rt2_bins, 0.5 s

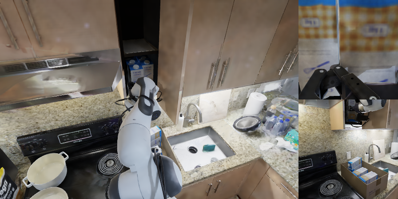R 674 71 702, 99 12 5, -12 99 0, 67. Camera -253 157 1198, 81 -15 -57, -18 -98 -1

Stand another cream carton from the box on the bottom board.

0 125 127 127 128 129 129 20
